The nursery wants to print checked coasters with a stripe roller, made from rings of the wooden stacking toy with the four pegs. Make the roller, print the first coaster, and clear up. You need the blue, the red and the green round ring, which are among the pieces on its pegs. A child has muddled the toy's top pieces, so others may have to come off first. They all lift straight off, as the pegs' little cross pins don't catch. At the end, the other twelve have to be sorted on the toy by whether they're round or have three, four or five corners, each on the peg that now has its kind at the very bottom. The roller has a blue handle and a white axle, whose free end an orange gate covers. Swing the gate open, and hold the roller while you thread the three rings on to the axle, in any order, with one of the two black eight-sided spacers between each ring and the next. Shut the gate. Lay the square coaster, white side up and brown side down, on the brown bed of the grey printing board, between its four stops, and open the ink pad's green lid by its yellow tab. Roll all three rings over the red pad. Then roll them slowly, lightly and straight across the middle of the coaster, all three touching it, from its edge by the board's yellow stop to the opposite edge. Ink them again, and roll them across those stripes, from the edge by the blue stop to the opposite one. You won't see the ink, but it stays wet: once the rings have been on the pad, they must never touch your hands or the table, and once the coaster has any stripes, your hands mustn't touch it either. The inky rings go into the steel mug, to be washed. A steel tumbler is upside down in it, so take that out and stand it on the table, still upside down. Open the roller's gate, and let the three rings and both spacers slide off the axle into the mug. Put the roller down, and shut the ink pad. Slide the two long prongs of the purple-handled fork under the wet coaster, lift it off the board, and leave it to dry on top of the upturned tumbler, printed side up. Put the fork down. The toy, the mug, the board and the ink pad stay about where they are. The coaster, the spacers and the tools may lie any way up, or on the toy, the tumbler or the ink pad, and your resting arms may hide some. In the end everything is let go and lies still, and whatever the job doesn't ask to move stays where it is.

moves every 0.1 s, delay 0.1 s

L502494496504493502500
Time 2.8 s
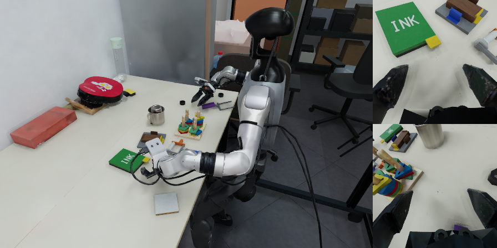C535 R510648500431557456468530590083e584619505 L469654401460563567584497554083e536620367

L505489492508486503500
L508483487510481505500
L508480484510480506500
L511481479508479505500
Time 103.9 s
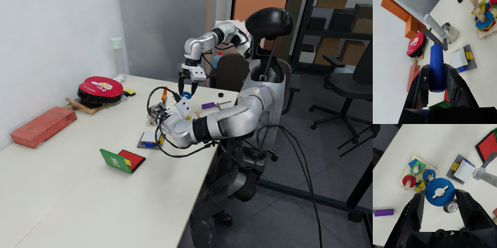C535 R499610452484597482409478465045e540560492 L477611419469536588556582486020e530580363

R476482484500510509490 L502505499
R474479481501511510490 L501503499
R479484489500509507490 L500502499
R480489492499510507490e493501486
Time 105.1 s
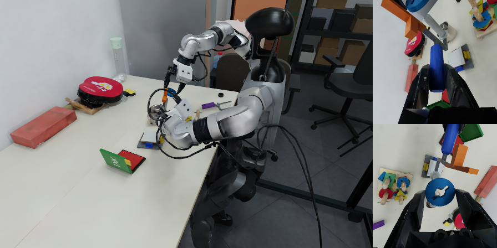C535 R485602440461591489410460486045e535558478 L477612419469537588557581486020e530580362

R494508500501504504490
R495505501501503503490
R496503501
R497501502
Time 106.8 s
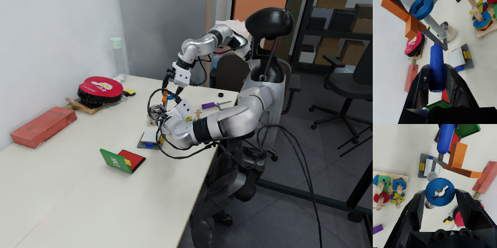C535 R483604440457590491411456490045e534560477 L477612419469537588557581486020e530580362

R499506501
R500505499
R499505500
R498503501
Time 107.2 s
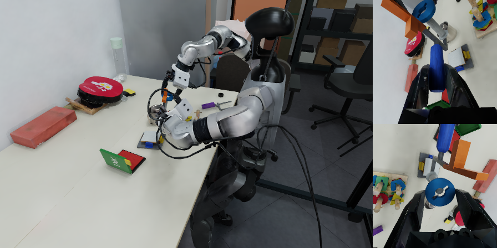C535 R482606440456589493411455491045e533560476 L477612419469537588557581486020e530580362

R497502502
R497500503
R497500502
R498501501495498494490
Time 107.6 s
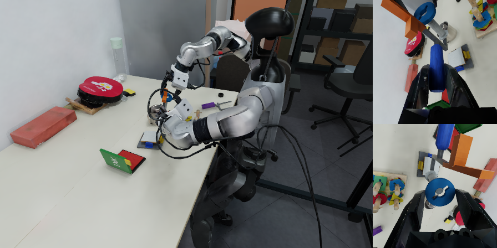C535 R482607441456590493411456491045e532562477 L477612419469537588557581486020e530580362

R498502501490497489490
R499502500486495485490
R499500499486495484490
R499500498486495485490
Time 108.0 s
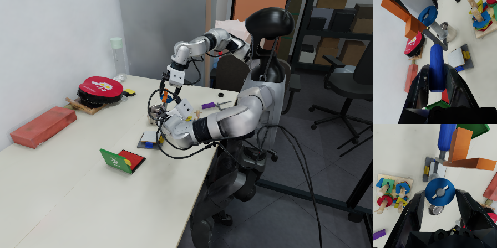C535 R481609441470594481406468493045e532564478 L478612419470537588557581485020e530580362

R499499498486495486490
R499500497491496492490
R500501497495498497490
R501500497
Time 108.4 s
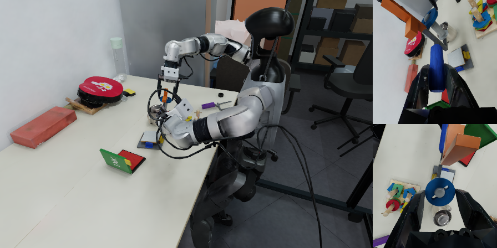C535 R480610441485594468402481492045e530568478 L477612419470537588557581486020e530580362

R501499497
R501498497
R502498497
R502498498
R502498497
R501499498
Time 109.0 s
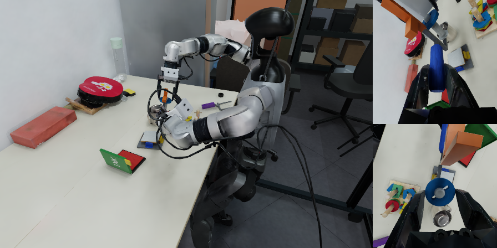C535 R480610441484593468402481492045e530569478 L477612419470537588557581486020e530580362

R501499498
R501499499
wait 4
R499505499
R498511498
R497515498
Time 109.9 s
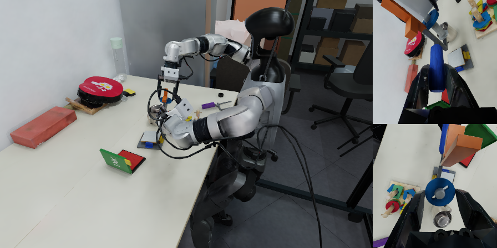C535 R480610441484593467402481492045e529569479 L478612419470537588557581486020e530580362

R497518497
R498512498501499500514
R499507499501499500509
R499503500501500500505
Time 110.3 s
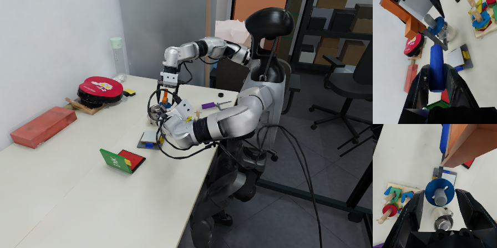C535 R480614440485593466402481491053e529571478 L478613419470537588557581485020e530580362

R499503502
R499503502
R499503502
R502488503
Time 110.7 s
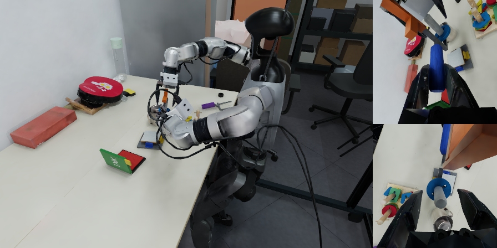C535 R480615440485593466402481492053e529571478 L478613419470537588557581486020e530580362

R505473505
R507472512499505501500
R509480518497509501500
R511499524495514500494
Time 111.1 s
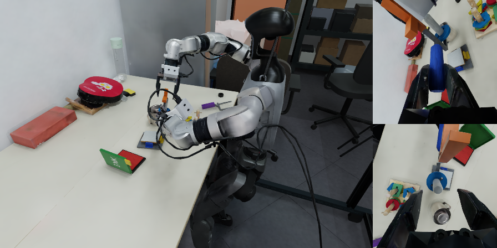C535 R481607444482593468402480496053e531568481 L478613419470537588557581486020e530580362

R511511527494517501494
R509512517496512500500
R509512517496512500500
R508514521495515501500
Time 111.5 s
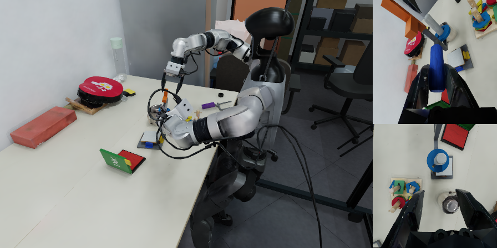C535 R483610454474591467404478517048e536568492 L478613419470537588557581486020e530580362

R507511517495512501500
R507510516495512502500
R506512521494515502500
R506509517496512501500
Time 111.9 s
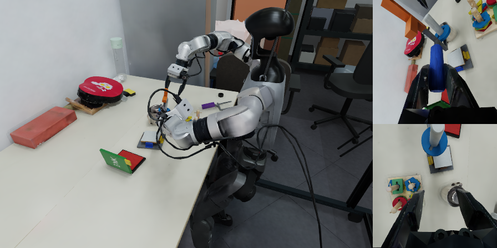C535 R485616464466589468410479538048e540571500 L478613419470537588557581486020e530580362

R506509516496512502500
R506511522495515503500
R505509518495512502500e512515515
R505508516495512502500e512516513
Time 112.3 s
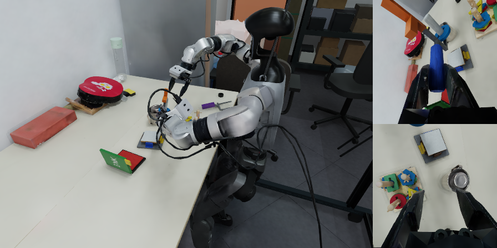C535 R487621472460587471417480552048e545575505 L478613419470537588557581486020e530580362

R504509522495515503500
R503505517496512503500
R504506517495512503500
R505510521494515503500
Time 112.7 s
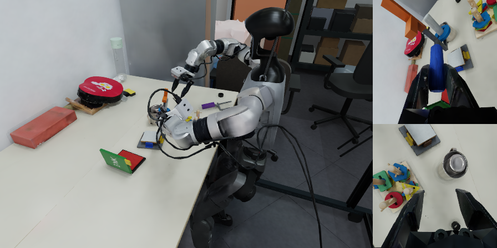C535 R489625480454585475428481567048e550580510 L478613419470537588557581486020e530580362

R504507516495511503500
R502505515495511504500
R503509522495515504500
R503507517495512503500
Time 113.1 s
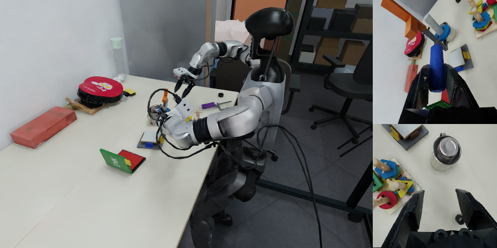C535 R491630489449583479441484579048e555584513 L478612419470537588557581486020e530580362

R502505517495512504500
R502508523494516504500
R502507517495512503500
R501506518495513504500
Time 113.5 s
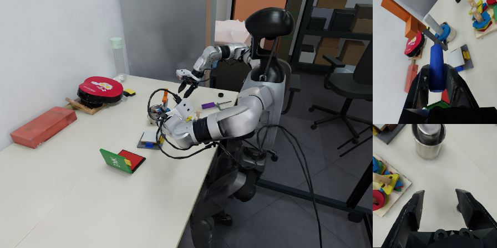C535 R493635497444582485457487589048e561587515 L478612419470537588557581486020e530580362

R502509525495516504500
R502506520495513503500
R500505521495513504500
R502509526495516504500
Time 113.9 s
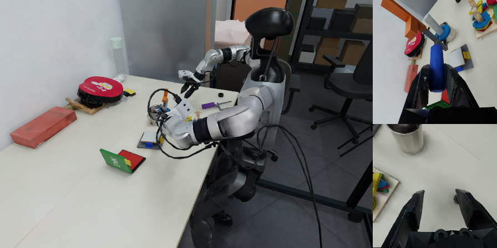C535 R495639505441580491473491596048e565589516 L478612419470537588557581486020e530580362

R502507521496513503500
R500504519496512504500
R500504519496512504500
R502507521496513503500
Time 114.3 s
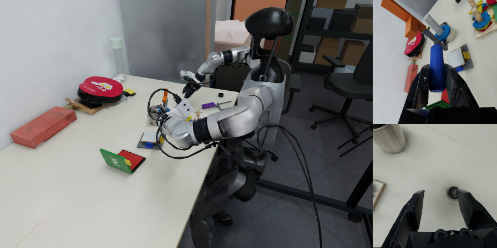C535 R496643513438579497489495599048e567591516 L478612419470537588557581486020e530580362

R500502515497510503500
R499503511497507503500e503509500
R498504507497505502500e502510499
R497503507498505502500
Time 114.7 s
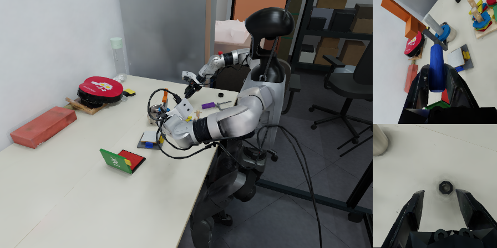C535 R497647518437578502502499600048e569593516 L478612419470537588557581486020e530580362

R497502507500504502500
R498504506499503502500
R497503506499503502500
R498503506499503502500
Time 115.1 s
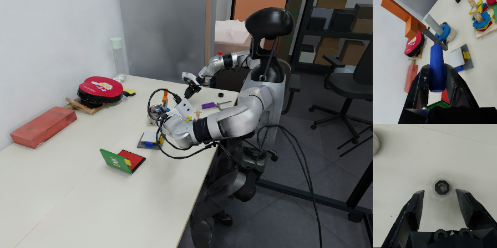C535 R497649520437577504506500600048e569596516 L478612419470537588557581486020e530580362

R499503504
R499501502
R498499500
R499499499
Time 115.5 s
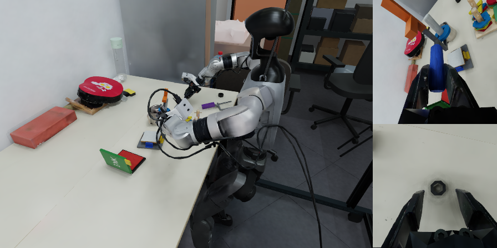C535 R497650522436577505509500600048e569597516 L478612419470537588557581486020e530580362

R499498498
R499498498
R499499499
R499498500
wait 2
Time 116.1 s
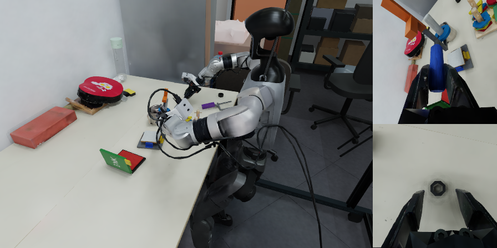C535 R496650522436577505509500600048e568597516 L478612419470537588557581486020e530580362

hold
hold
R497507499
R495513499
R493519501
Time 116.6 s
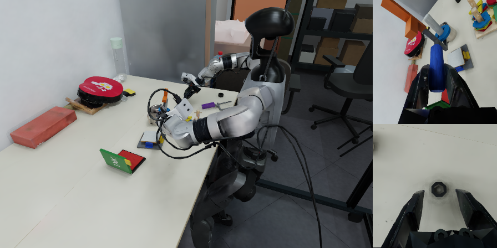C535 R495651522435576505508501600048e568598515 L478612419470537588557581486020e530580362

R495521502
R496517502
R497513503
R499508502500501499461
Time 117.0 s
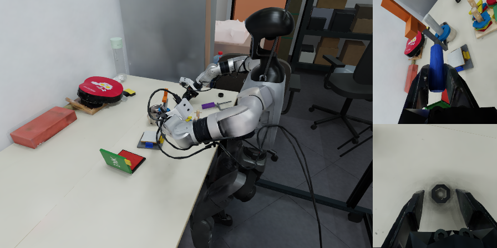C535 R493657522435576505509501600048e565601514 L478612419470537588557581486020e530580362

R500504501500501499461
R500502499500500500476
R500502498500500500481
R500501498500500500481
